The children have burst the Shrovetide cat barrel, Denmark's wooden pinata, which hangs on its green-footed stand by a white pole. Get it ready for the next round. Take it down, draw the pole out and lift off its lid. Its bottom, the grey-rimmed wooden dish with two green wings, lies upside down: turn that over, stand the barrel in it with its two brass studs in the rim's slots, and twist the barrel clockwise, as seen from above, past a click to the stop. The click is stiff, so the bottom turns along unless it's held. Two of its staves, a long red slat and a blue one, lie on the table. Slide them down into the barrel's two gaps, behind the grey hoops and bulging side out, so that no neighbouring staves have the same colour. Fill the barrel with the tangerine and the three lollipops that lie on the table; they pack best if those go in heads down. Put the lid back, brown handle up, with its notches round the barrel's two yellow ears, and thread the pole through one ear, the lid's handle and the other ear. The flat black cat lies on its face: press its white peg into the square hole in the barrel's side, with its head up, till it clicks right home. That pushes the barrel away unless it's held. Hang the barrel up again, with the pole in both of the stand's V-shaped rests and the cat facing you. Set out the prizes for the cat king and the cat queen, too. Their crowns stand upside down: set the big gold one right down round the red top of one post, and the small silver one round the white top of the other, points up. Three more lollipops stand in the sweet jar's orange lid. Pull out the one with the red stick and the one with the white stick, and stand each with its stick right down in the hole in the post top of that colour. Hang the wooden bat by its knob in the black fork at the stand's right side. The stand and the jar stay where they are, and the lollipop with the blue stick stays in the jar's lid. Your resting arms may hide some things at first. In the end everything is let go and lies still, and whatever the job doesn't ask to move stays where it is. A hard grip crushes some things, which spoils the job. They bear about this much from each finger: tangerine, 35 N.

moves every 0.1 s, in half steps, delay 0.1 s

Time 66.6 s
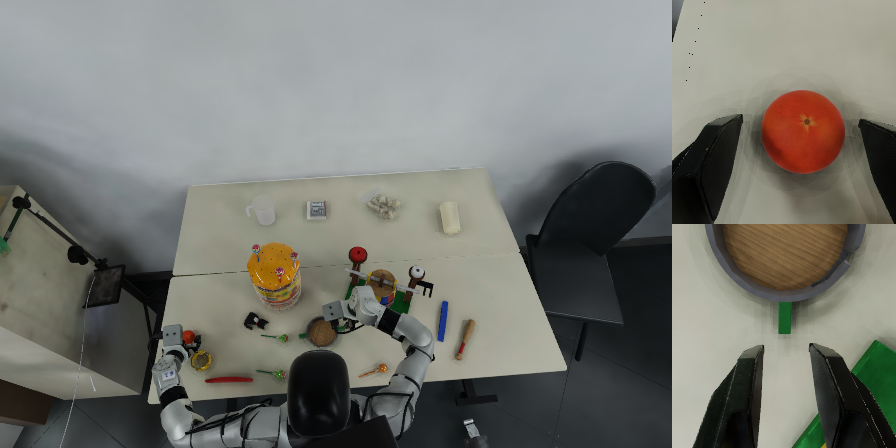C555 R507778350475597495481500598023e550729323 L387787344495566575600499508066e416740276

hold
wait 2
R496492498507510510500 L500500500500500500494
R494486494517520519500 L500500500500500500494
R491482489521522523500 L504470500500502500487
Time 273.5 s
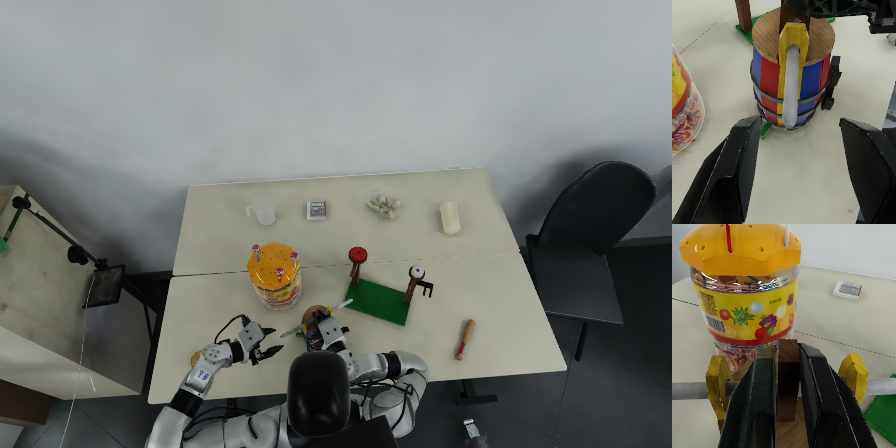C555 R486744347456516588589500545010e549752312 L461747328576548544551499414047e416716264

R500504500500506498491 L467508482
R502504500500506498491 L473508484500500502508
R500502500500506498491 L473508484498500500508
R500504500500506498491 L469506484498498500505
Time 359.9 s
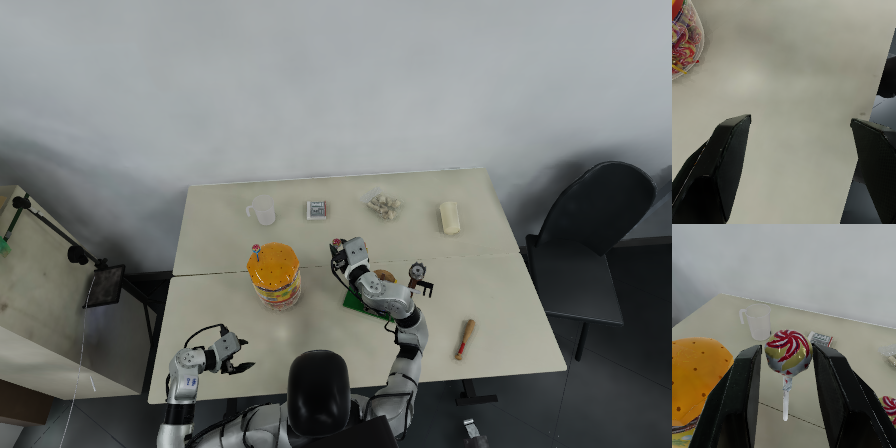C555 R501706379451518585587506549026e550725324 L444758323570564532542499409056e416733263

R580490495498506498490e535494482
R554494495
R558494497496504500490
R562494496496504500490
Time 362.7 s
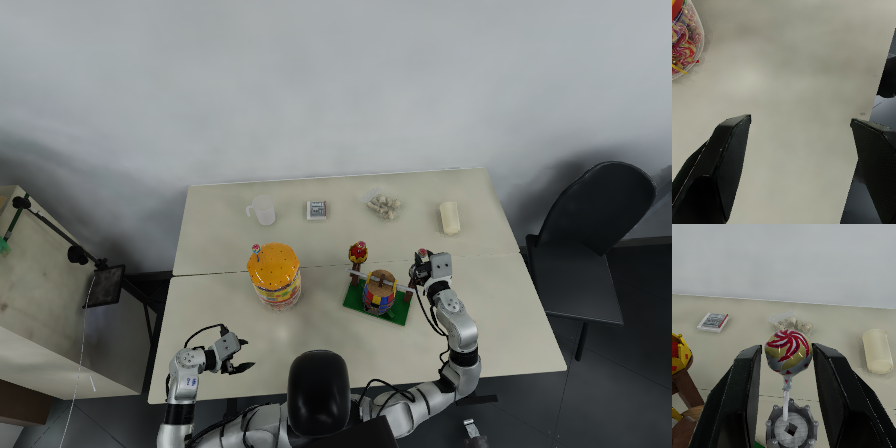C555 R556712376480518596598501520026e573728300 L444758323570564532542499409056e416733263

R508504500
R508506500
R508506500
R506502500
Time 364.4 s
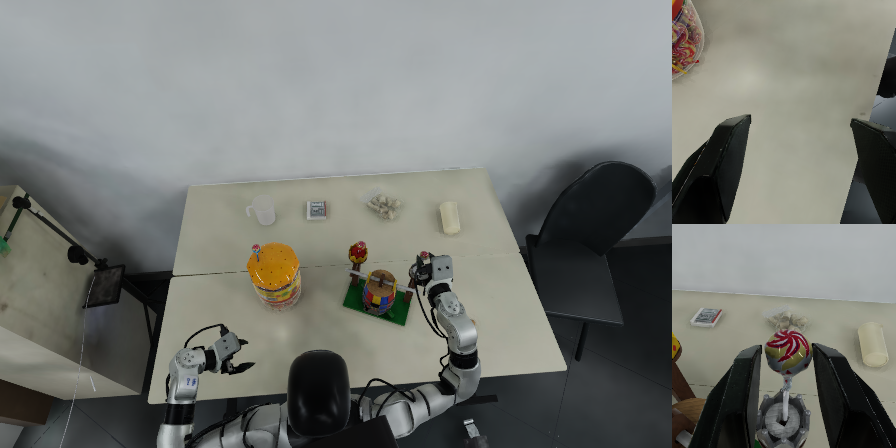C555 R558716375482520596598500518026e573731298 L444758323570564532542499409056e416733263

R498510500
R498512498
R496516498
R496518498
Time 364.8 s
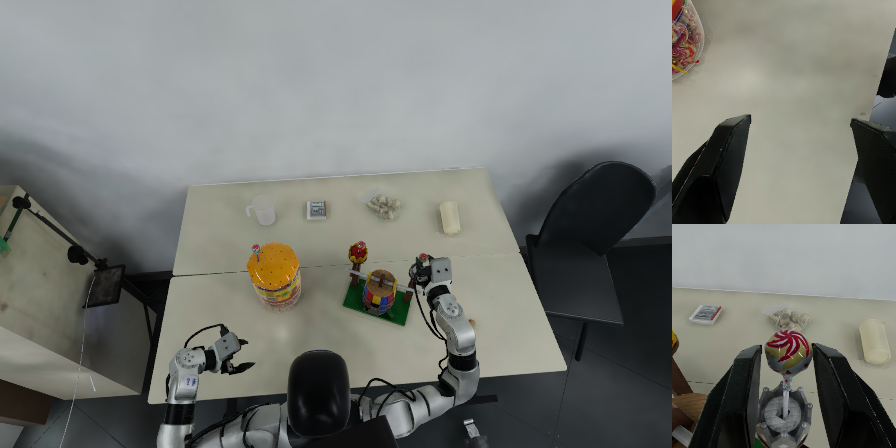C555 R558719375482520596598501518026e573733297 L444758323570564532542499409056e416733263

R496514500
R498510500
R498512500
R498512500
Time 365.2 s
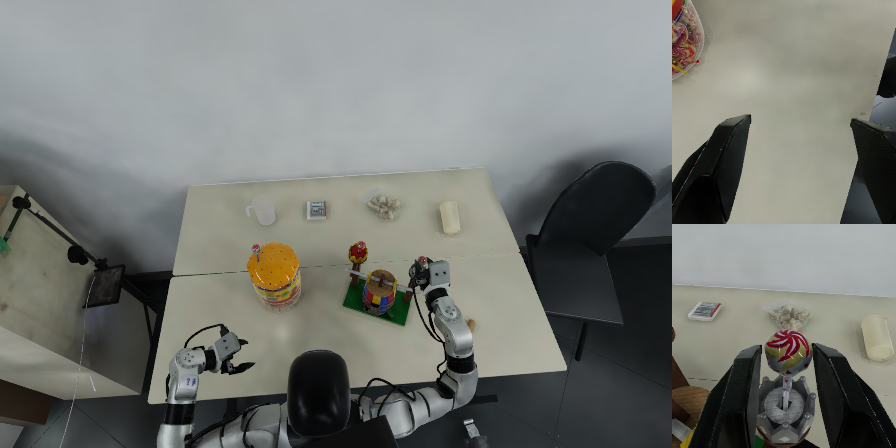C555 R558723375482520596598501518026e573736296 L444758323570564532542499409056e416733263

R498512500
R498510500
R498506498
R496500498
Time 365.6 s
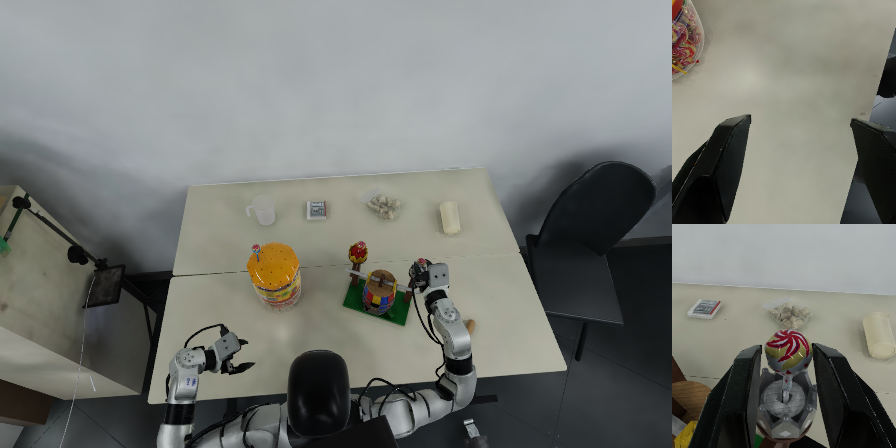C555 R558725375482519596598501519026e572737295 L444758323570564532542499409056e416733263

hold
hold
hold
hold
hold
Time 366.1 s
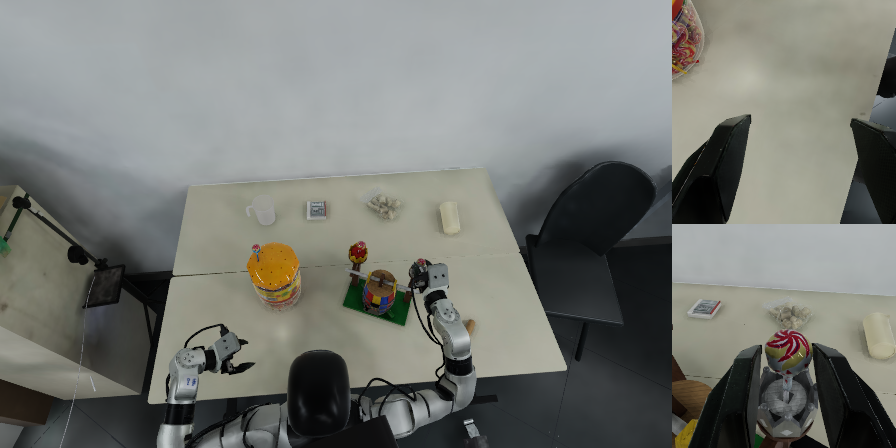C555 R557725375482519596598500519026e572738295 L444758323570564532542499409056e416733263

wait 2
R500502500
R500504500
R500504500500500500514
R500502500500500500514
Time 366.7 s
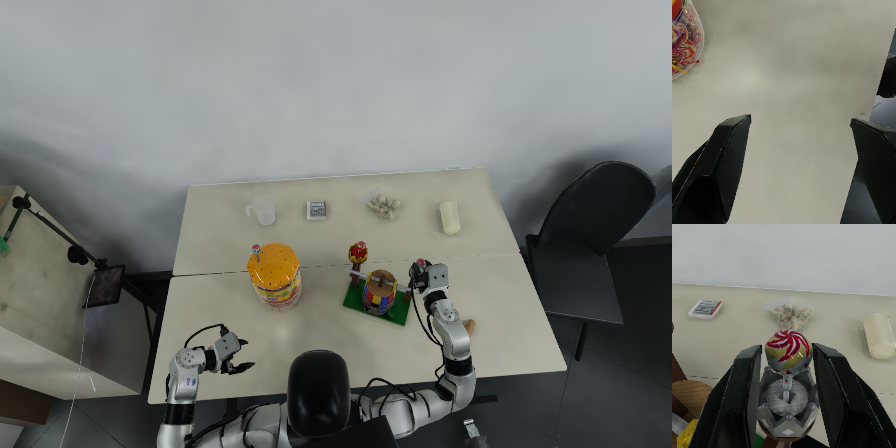C555 R557725375482519597598501519027e572738295 L444758323570564532542499409056e416733263

R502502500500500500511
hold
hold
hold
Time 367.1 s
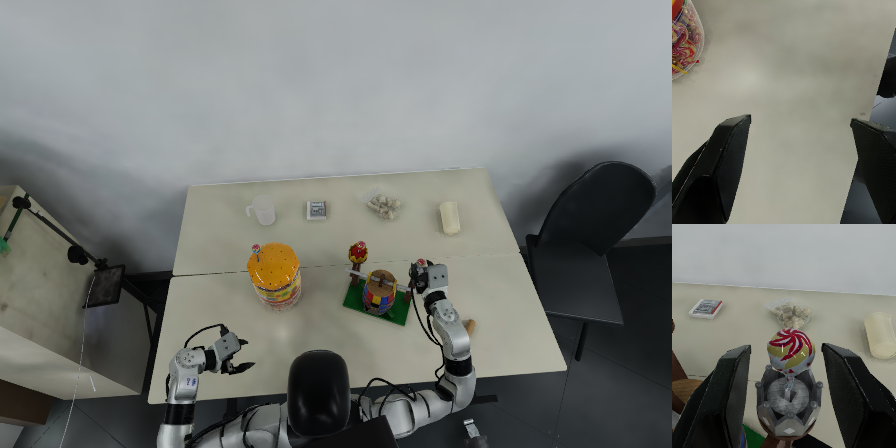C555 R557725375481519596598501519038e572738295 L444758323570564532542499409056e416733263

hold
R506488474
R511474449
R505472442
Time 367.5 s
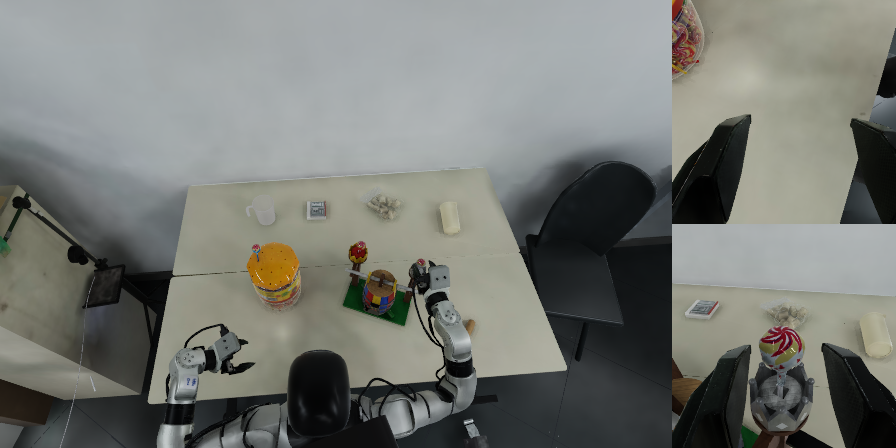C555 R560724372483519597599500517038e573738293 L444758323570564532542499409056e416733263

R501476448500488492500
R501490454497482484500
R502504464496476474500
R506512474496472470500
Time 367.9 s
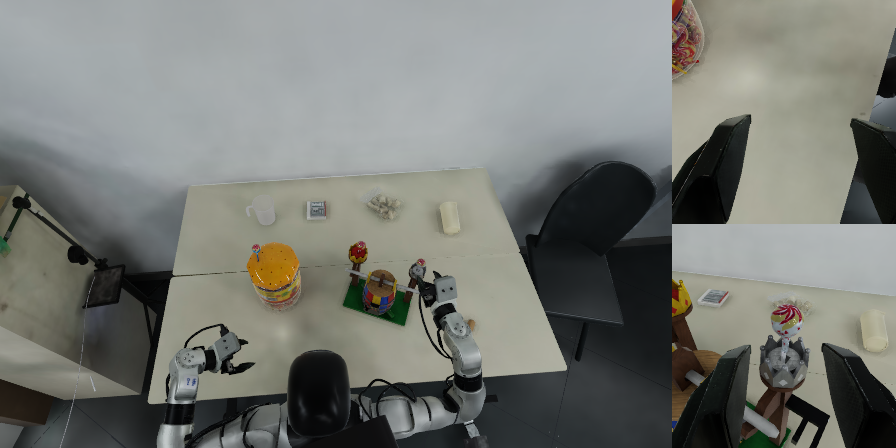C555 R560722363475523594596494527038e575735287 L444758323570564532542499409056e416733263

R505516480498470468500
R507516482498470466500
R509518484498470466500
R509518484498470466500
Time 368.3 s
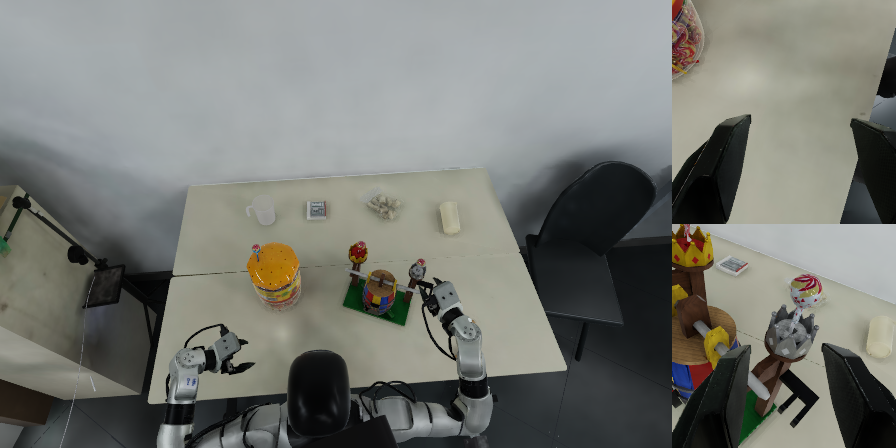C555 R560726359463531587586477545038e577732281 L444758323570564532542499409056e416733263

R509522483496470468500
R509524483496470466500
R509526483496470466500
R509526483494470466500
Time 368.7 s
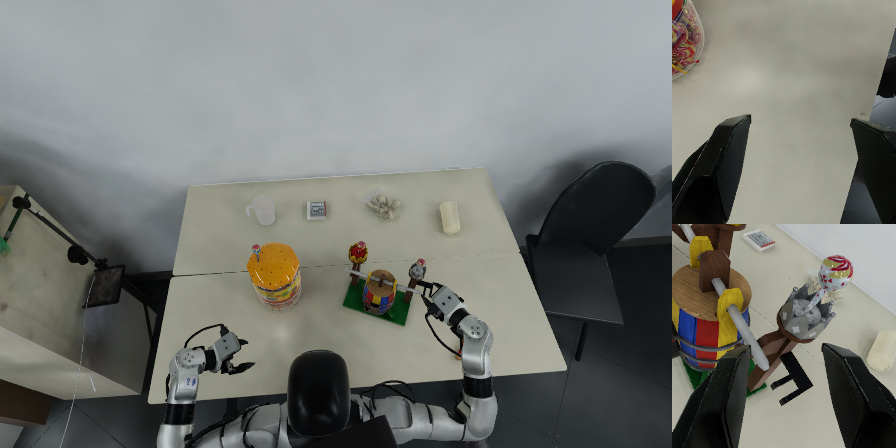C555 R561730356454541579570462561038e577729279 L444758323570564532542499409056e416733263

R509528481494470466500
R509528481494470466500
R509530481494470468500
R511530481492470467500
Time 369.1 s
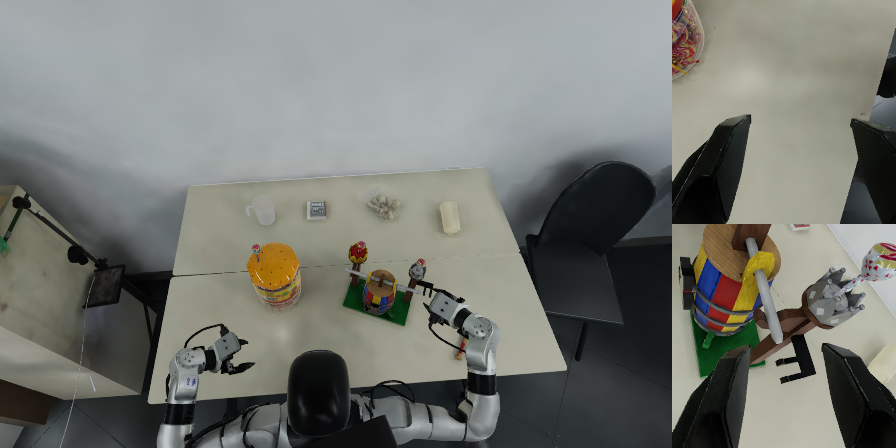C555 R562734352449553568547452574038e577727280 L444758323570564532542499409056e416733263

R513530481494470468500
R515530481494470466500
R519532481494468466500e500472508
R523534481492468467500e499468510
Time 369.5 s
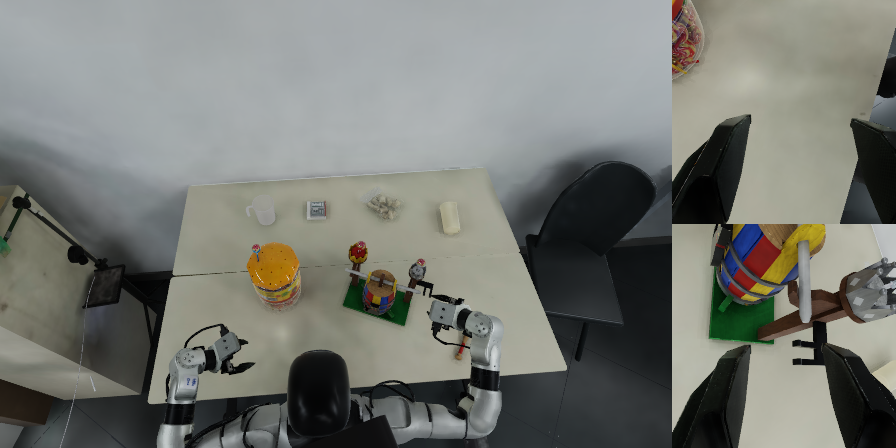C555 R564740349450566556521447582038e577725282 L444758323570564532542499409056e416733263

R525536481494470470500
R523534481496470474500
R529538482494470470500
R537542480492470465500e495474524
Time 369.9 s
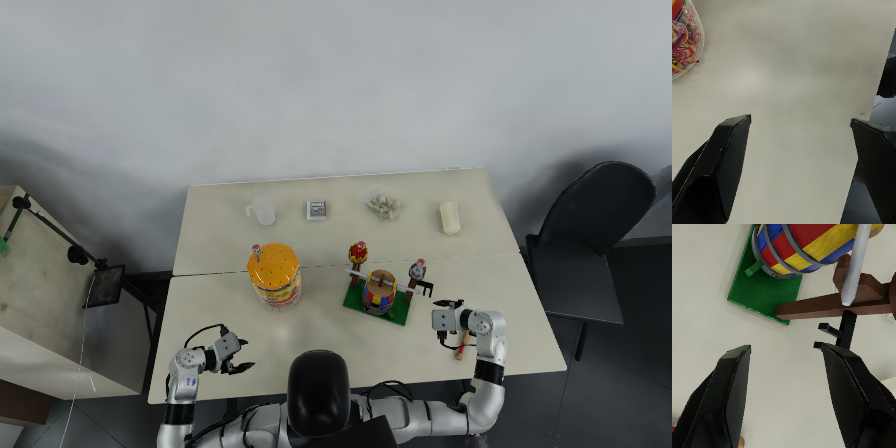C555 R568745346454577544494448585038e577721285 L444758323570564532542499409056e416733263

R541548478490470465500e494480528
R541548476492470469500
R539548478492472471500
R546556473488474465500
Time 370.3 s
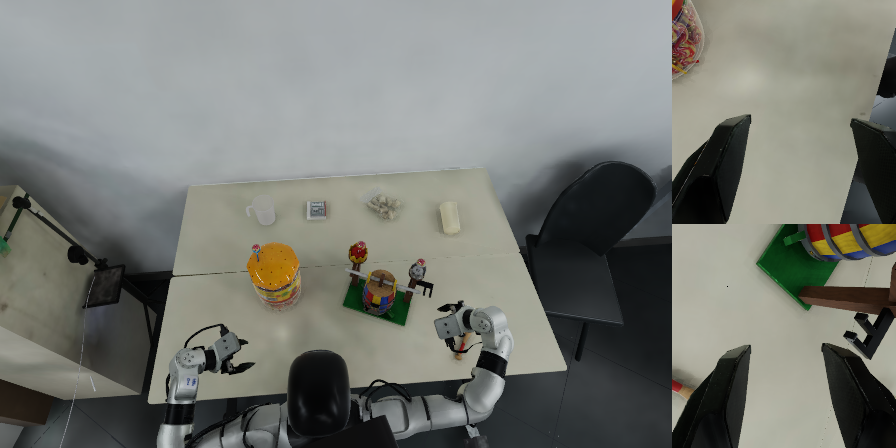C555 R574752344462586534467453582038e576720290 L444758323570564532542499409056e416733263

R548552473488472465500
R548550473488472465500
R548550471488472465500
R548554467486472465500
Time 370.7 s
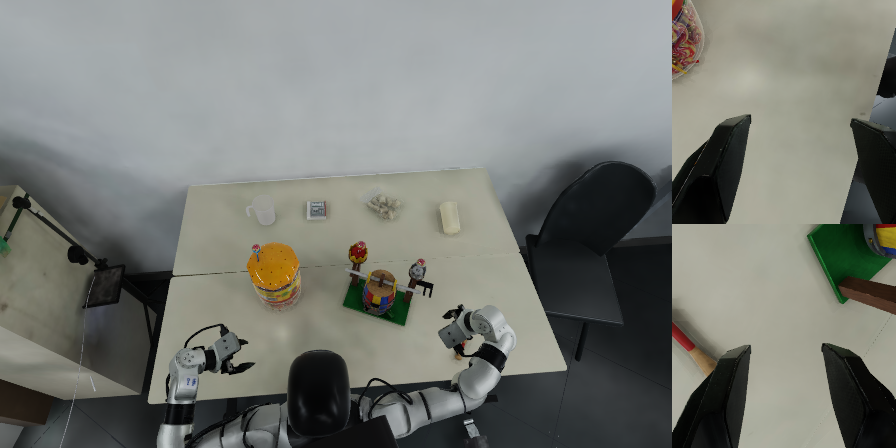C555 R581759341476593526444465575038e574722296 L444758323570564532542499409056e416733263

R548550469488472465500
R546548467488476461500
R533530478494484474500
R518504501501488490500e496454502
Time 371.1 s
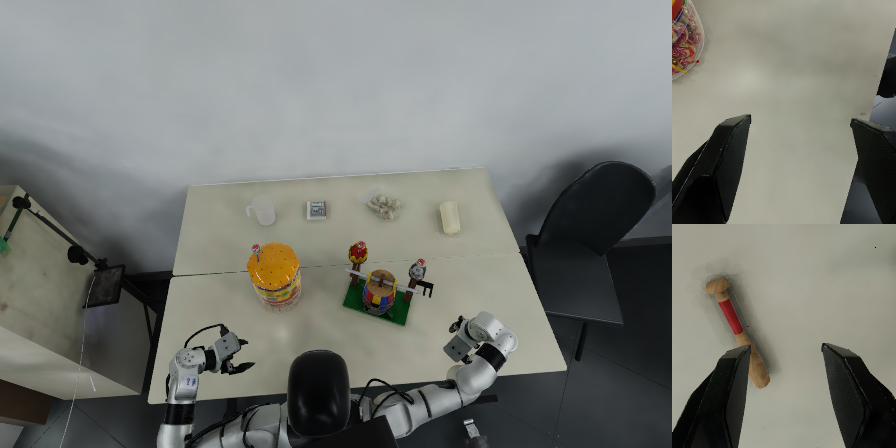C555 R588768336492598517428483567038e573722299 L444758323570564532542499409056e416733263

R520506501499486490500e491444512
R542530472485486479500
R543552456479486477500
R527526476491490483500
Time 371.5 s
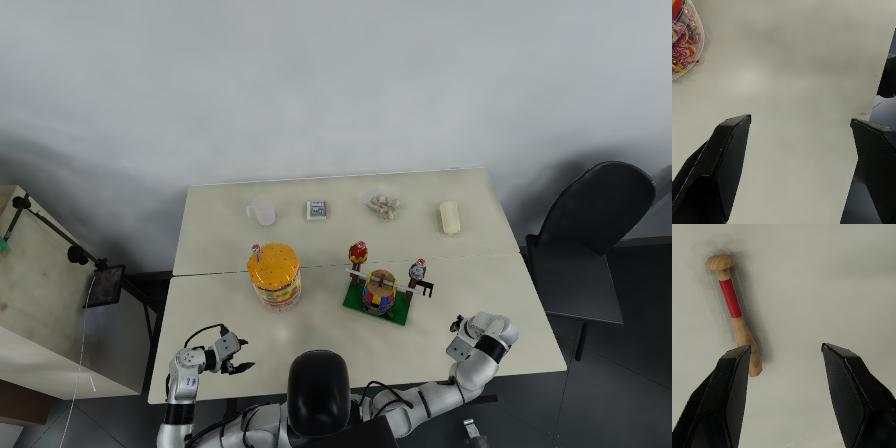C555 R590770336497599516420488559038e573717299 L444758323570564532542499409056e416733263

R519514491497492488500
R514508501501492490500
R518510495499492488500
R516512493499492488500
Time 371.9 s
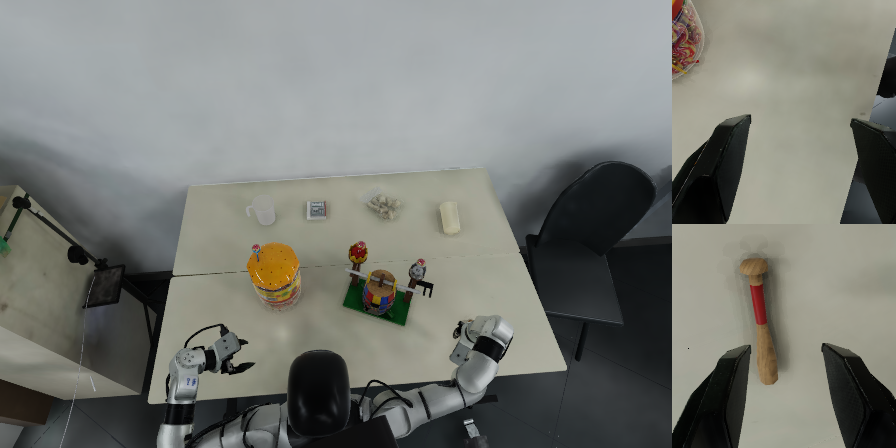C555 R592772335501599514416494554038e573718297 L444758323570564532542499409056e416733263

R516510495499492488500
R516508499501492488500
R514504501500494492500e500486496
R510502499e498486496
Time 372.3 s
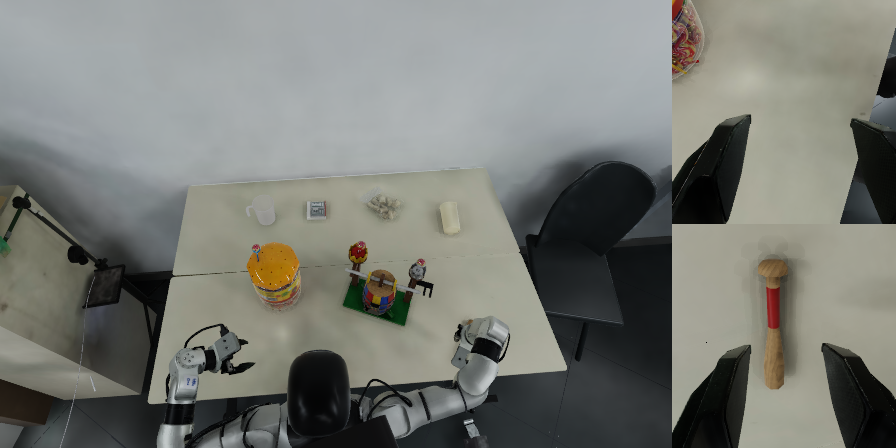C555 R594774335506599514413498549038e574717296 L444758323570564532542499409056e416733263

R510502493
R507508488
R502502496
hold
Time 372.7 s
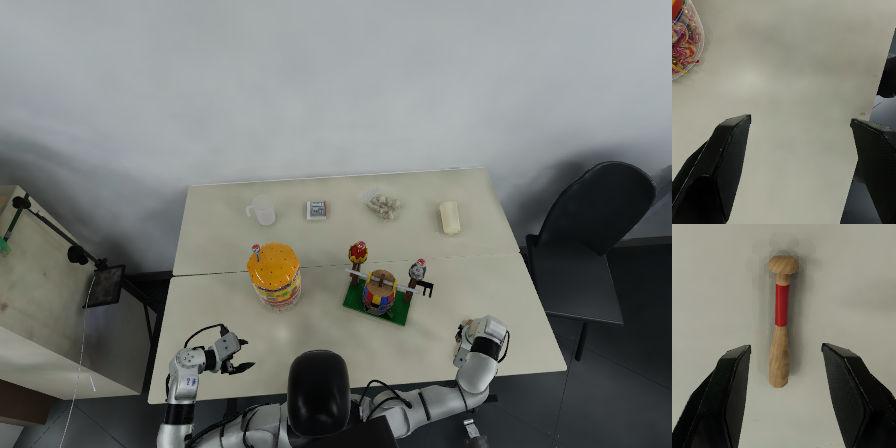C555 R595774334508599513413501549038e574716296 L444758323570564532542499409056e416733263

hold
hold
hold
R506522506
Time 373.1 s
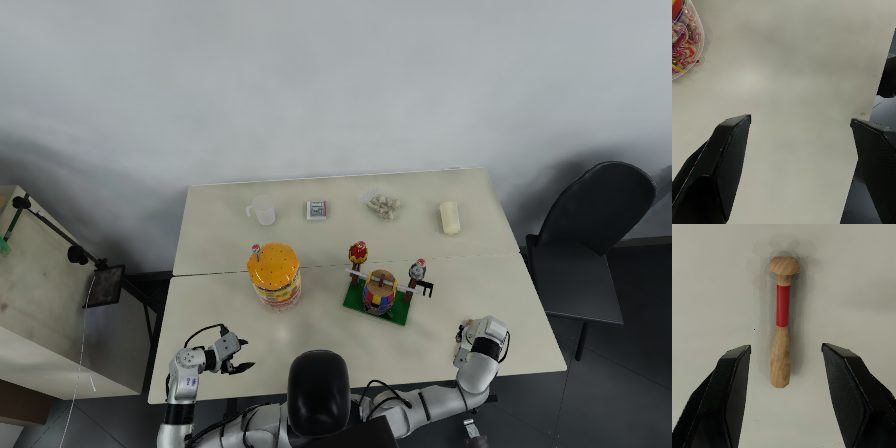C555 R595774334508599513413501549038e574717296 L444758323570564532542499409056e416733263

R509542513500502500500
R516538509
R520532505500506494500
R516530507
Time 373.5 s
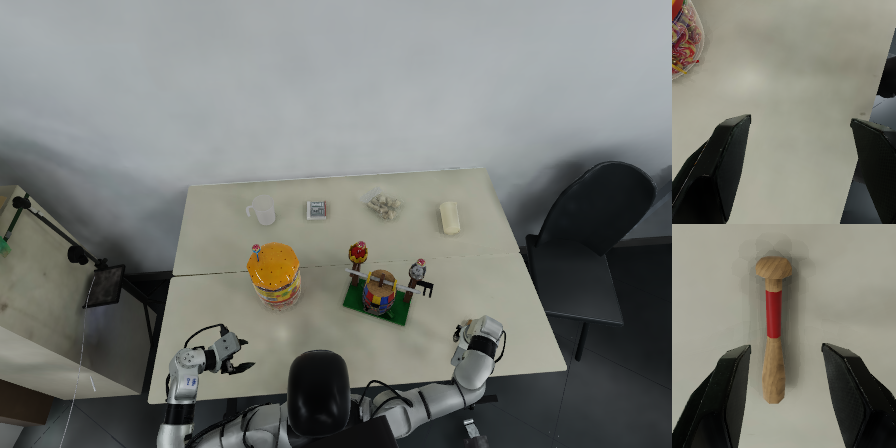C555 R596780336507599514413499550038e573720299 L444758323570564532542499409056e416733263

R512532509
R514526505
R514516501
R510514499
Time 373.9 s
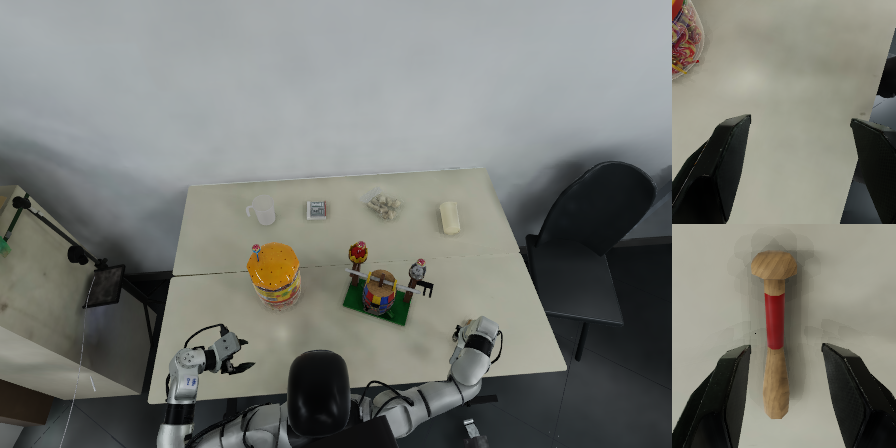C555 R596785337507599515414499551038e572723301 L444758323570564532542499409056e416733263

R508514500
R506516502
R508516500
R508518498
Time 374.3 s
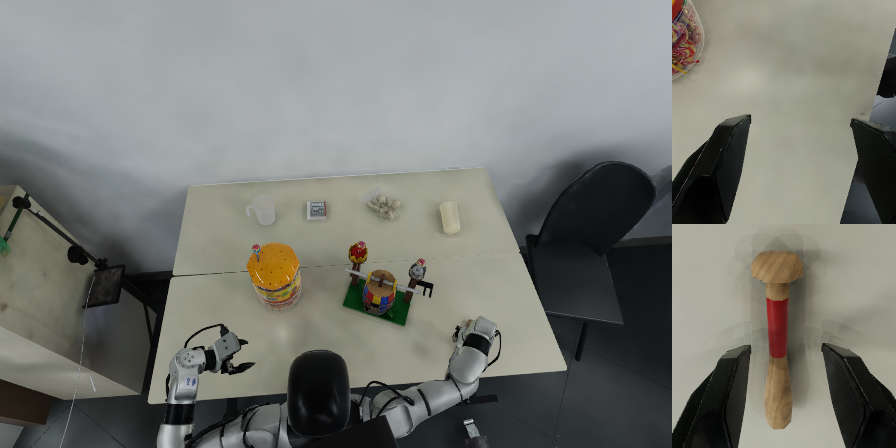C555 R597788338507599515414499551038e572724302 L444758323570564532542499409056e416733263

R506512498
R506506498
R506502496
R504502496
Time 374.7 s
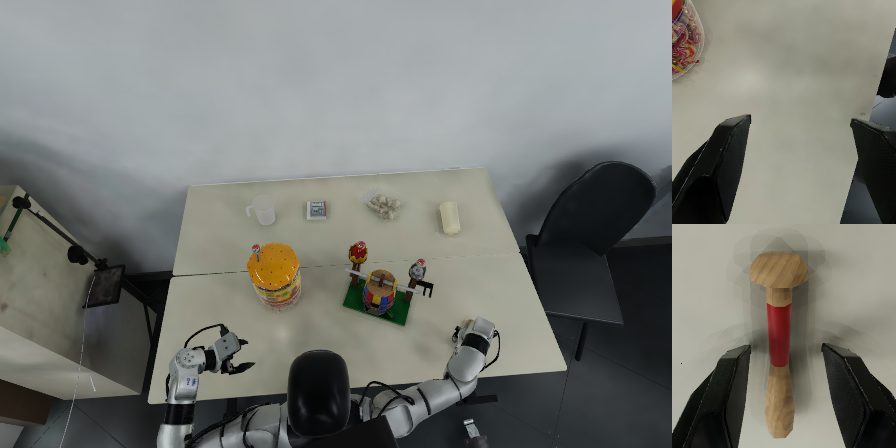C555 R597789338507599515414499551038e571725303 L444758323570564532542499409056e416733263

hold
hold
R500498494498500500462
R501496488498500500462
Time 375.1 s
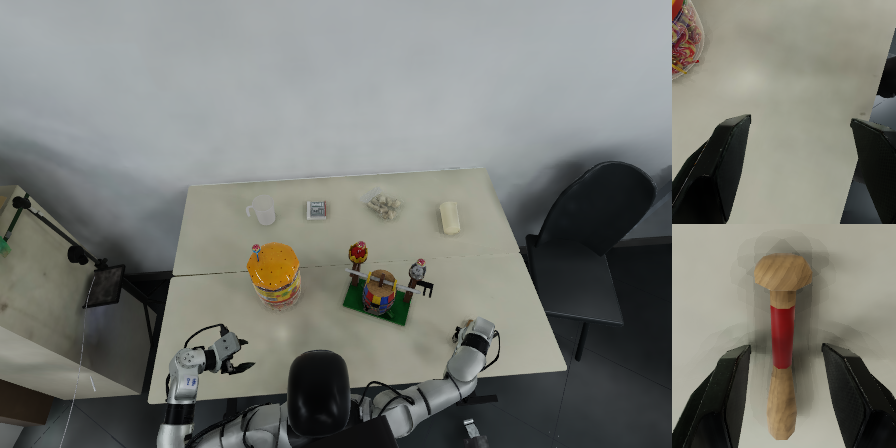C555 R597789338508599514414499551024e572724302 L444758323570564532542499409056e416733263

R495454490500502502477
R490412499502504504492
R461404514503512518492
R441422515500520528492
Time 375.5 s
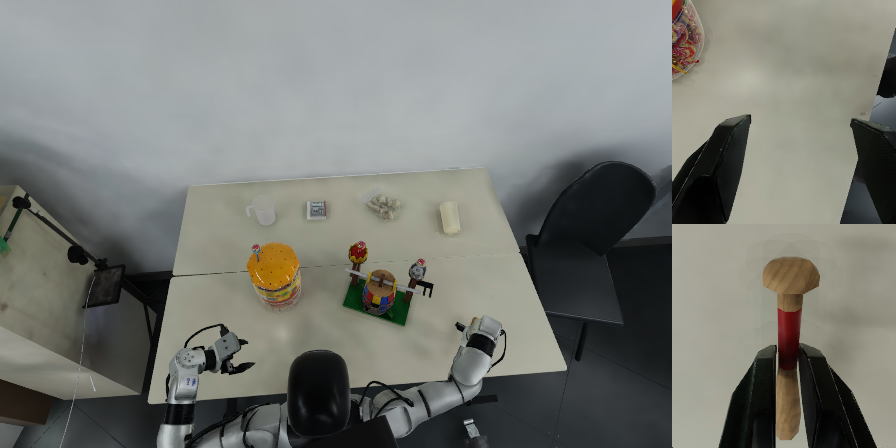C555 R597777339508598516415498553009e572720302 L444758323570564532542499409056e416733263

R435438510498528534492
R429446514500530538492
R439458512500530540492
R447468509498532540492
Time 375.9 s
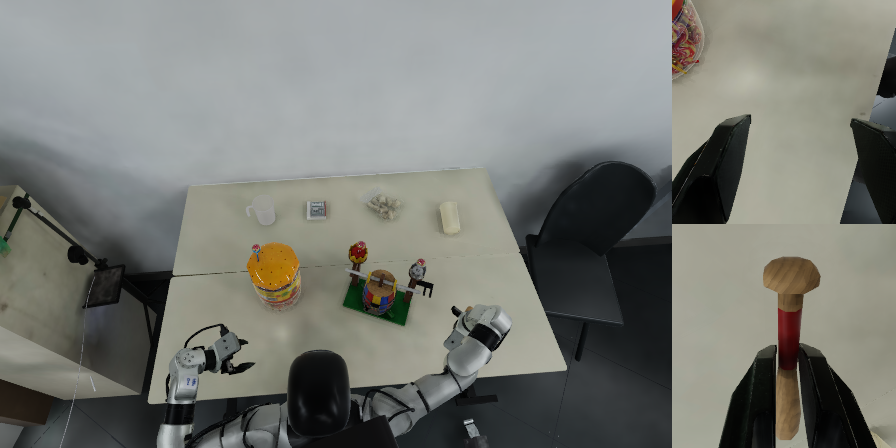C555 R586766342492598517427483567009e569715305 L444758323570564532542499409056e416733263

R461476510500534540492
R463476522503536544492
R469480524505538546492
R470480528509536549492
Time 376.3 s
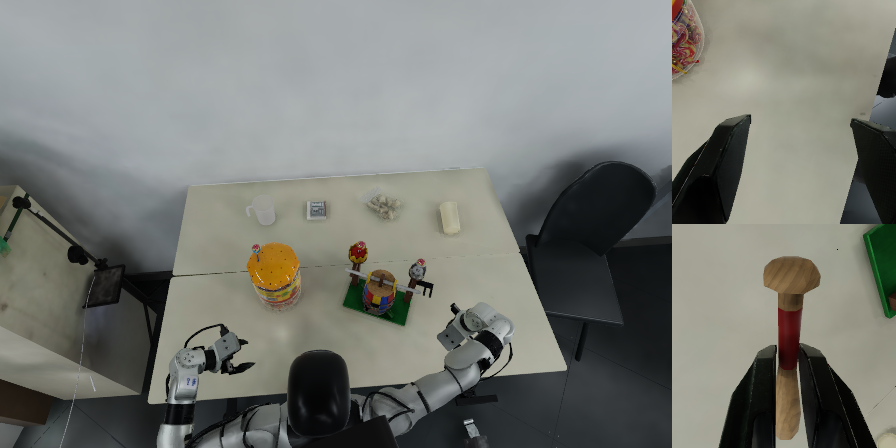C555 R581765341477596515446475580009e570718304 L444758323570564532542499409056e416733263

R474478533513534545492
R480478531514534541492
R481482525510532539492
R479486521508532539492
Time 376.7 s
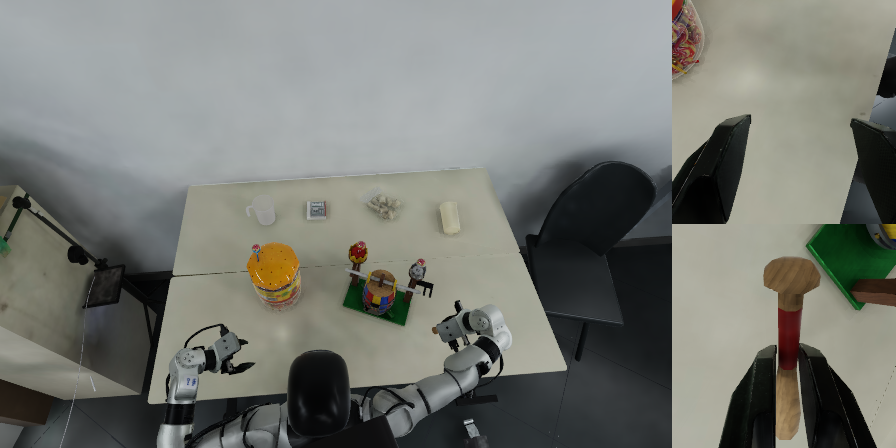C555 R577764344459588525471462588009e571722303 L444758323570564532542499409056e416733263

R479486521508532539492
R481488519508532539492
R479492521506532538492
R481488521508534539492
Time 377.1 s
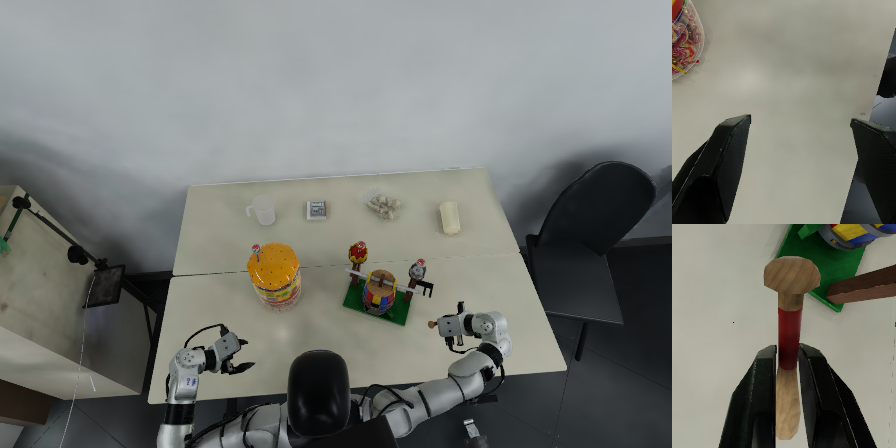C555 R574763346447577535497457590009e573721299 L444758323570564532542499409056e416733263

R481488521508534539492
R483490519506534538492
R483488521508534539492
R485486521508534539492
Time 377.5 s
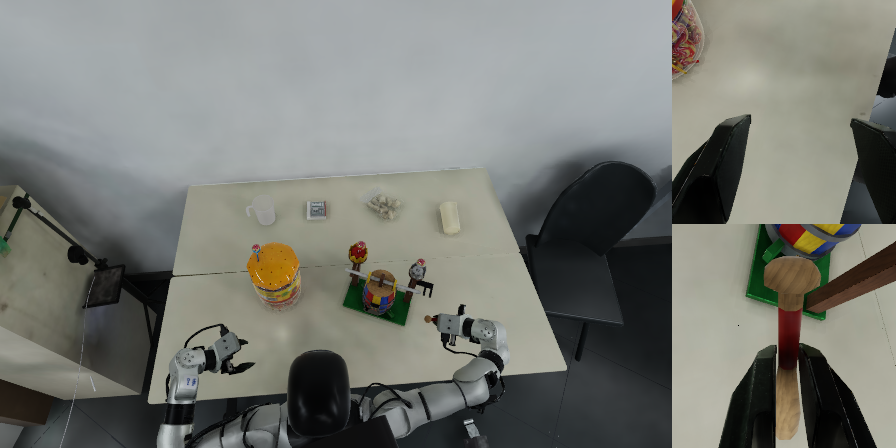C555 R570763349440565547524458588009e574719295 L444758323570564532542499409056e416733263

R485486521506534538492
R485486521506534538492
R487486519506536536492
R489488517506536536492
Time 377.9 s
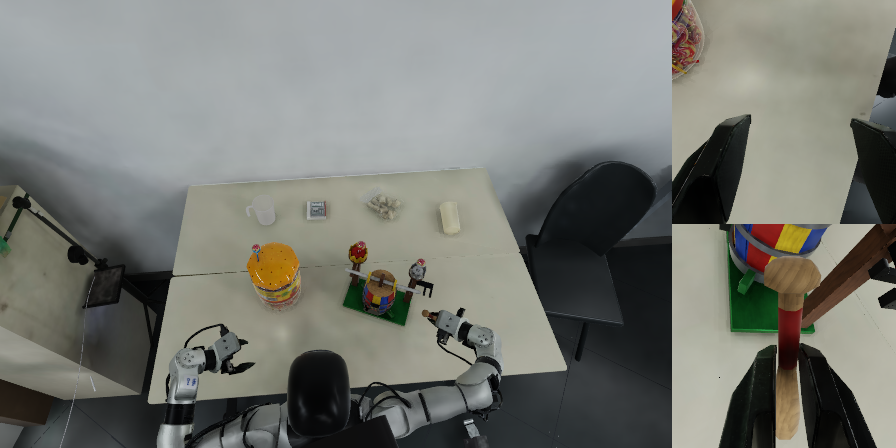C555 R567762351439551560549465580009e575718293 L444758323570564532542499409056e416733263

R489488517506534536492
R489488519506534538492
R491486519506536538492
R491488517504536538492
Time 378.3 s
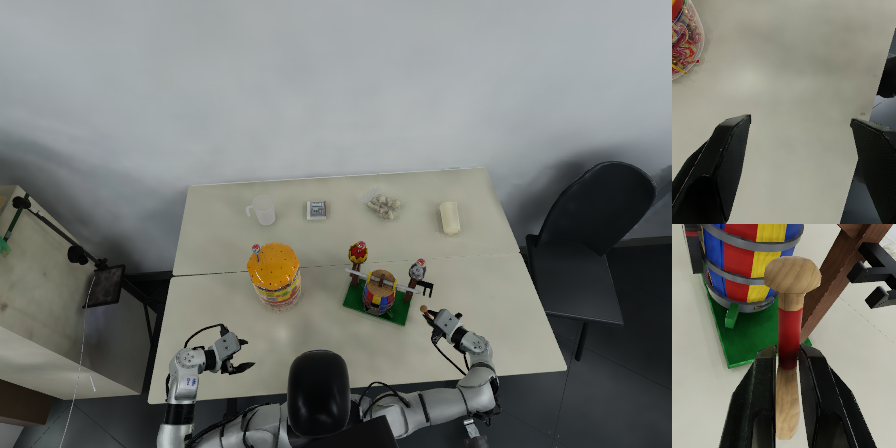C555 R564761353442537572570477568009e575717291 L444758323570564532542499409056e416733263

R497490512503524524492
R497492512503524522492
R499492512504528526492
R497492510503524522492
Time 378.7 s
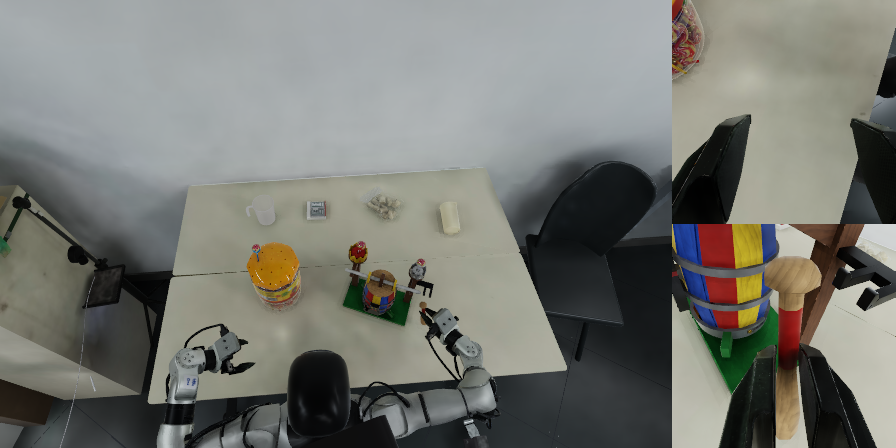C555 R562761355448529581582489556009e575717290 L444758323570564532542499409056e416733263

R497490512505524524492
R495492512504526528492
R499492510505522522492
R500494506503512512492
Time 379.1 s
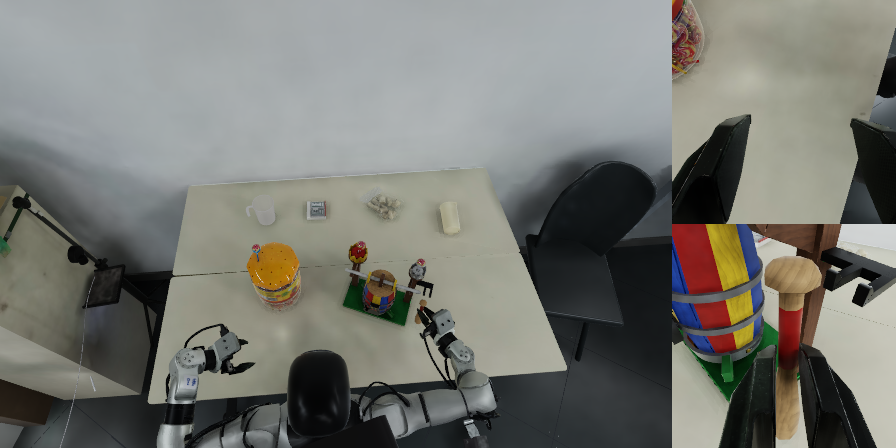C555 R561760357456521587589500545009e575717290 L444758323570564532542499409056e416733263

R504494504502506504492
R504496504
R504496502
R506496502
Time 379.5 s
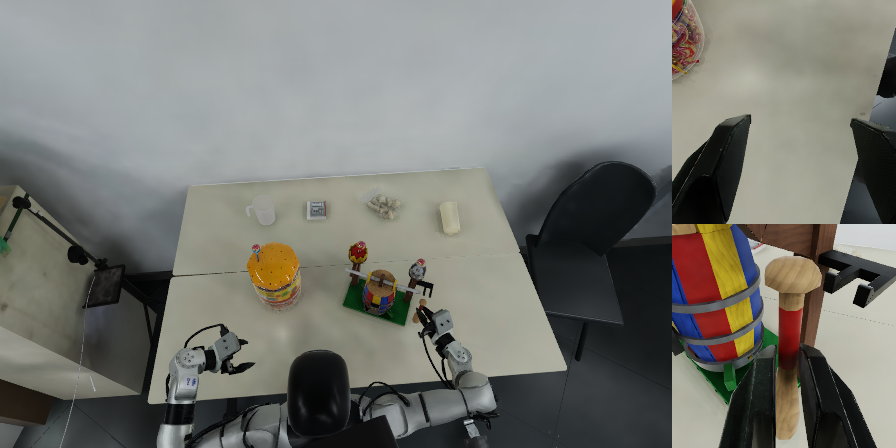C555 R561760357457520588590501544009e575717290 L444758323570564532542499409056e416733263

R504496502
R502496502
hold
hold
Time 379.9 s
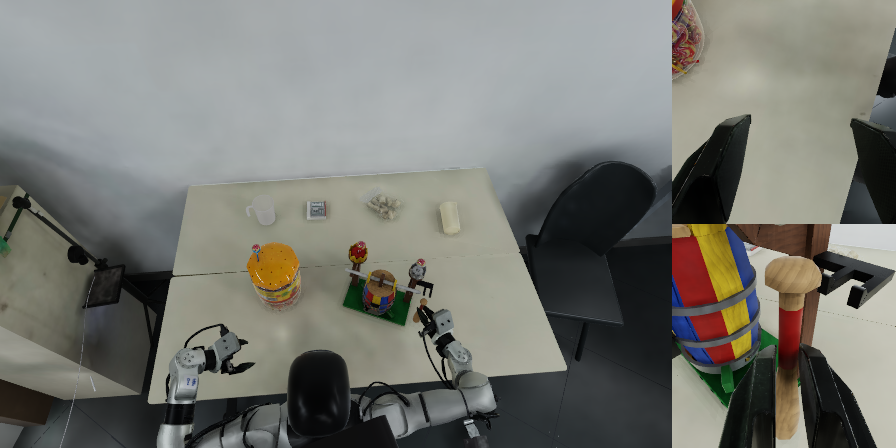C555 R561760357458520589590501543010e575718290 L444758323570564532542499409056e416733263

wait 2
R506500506504500500491
R509500511506500500491
R511500511
R509500511504498500491
R509502513504498500491
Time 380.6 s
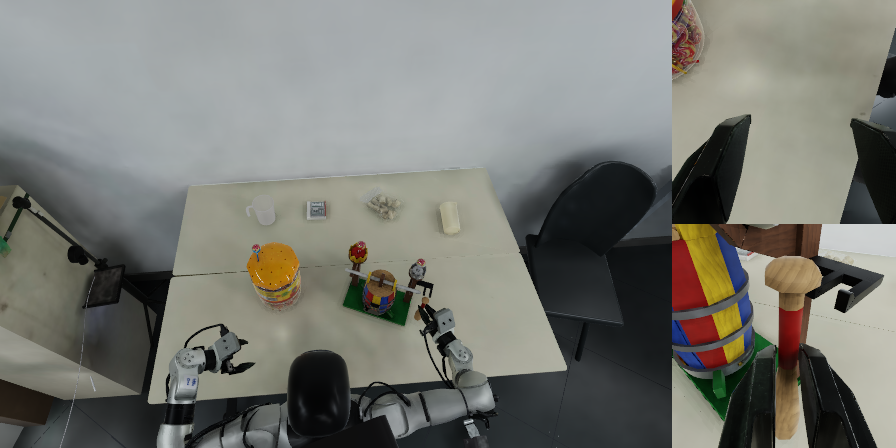C555 R563760359458517589590500543010e575719291 L444758323570564532542499409056e416733263

R507502510
R507502510
R505500514
R503500512
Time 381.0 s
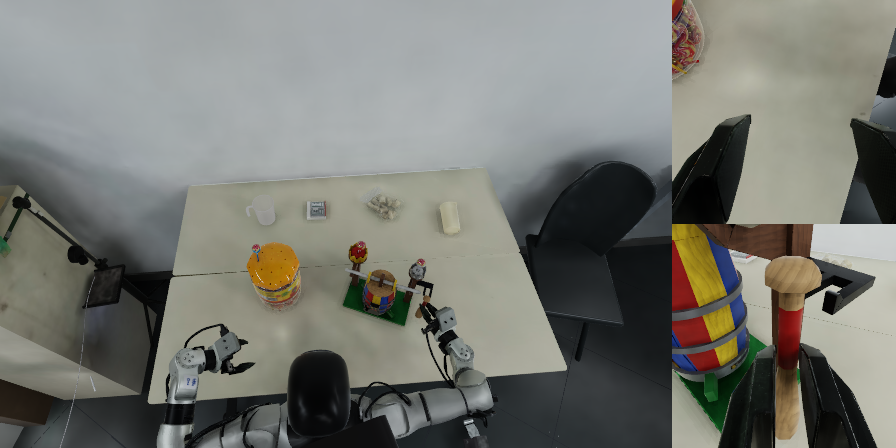C555 R564760360458516589590500543010e575721291 L444758323570564532542499409056e416733263

R502500506e502508494
Re502506492
R496498504
R492492508
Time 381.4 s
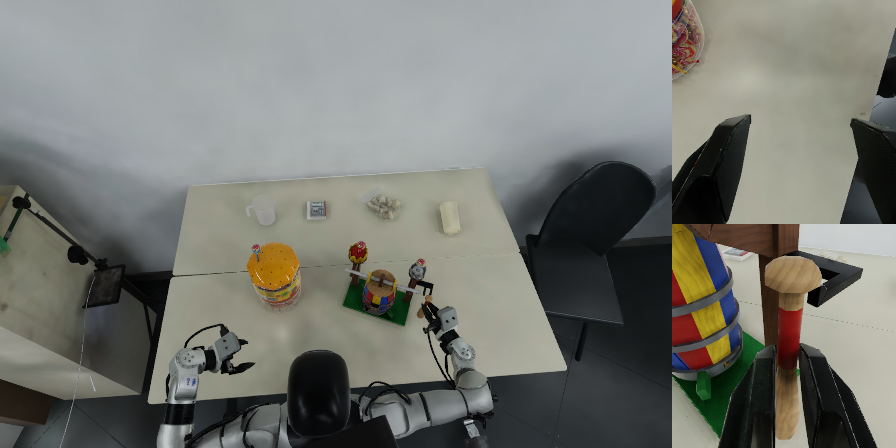C555 R565760361459515590591501542010e576722291 L444758323570564532542499409056e416733263

R496500504
R498504500
hold
hold
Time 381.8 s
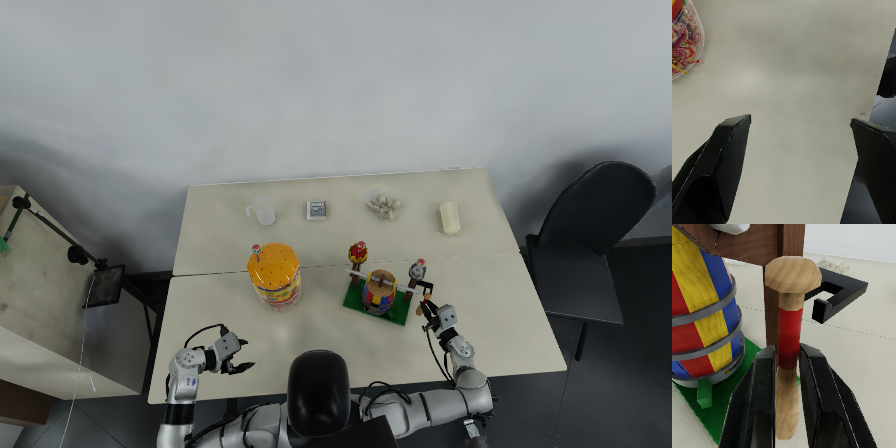C555 R564760361458516589590500543010e576722291 L444758323570564532542499409056e416733263

hold
hold
R502500502
R502500504
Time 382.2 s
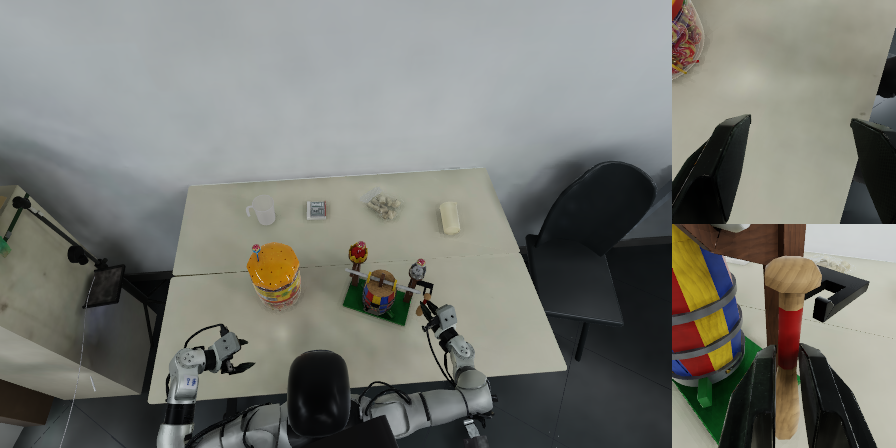C555 R564760362458516589590500543010e576722291 L444758323570564532542499409056e416733263

R502500506
R502498508
R501496510
R503498512
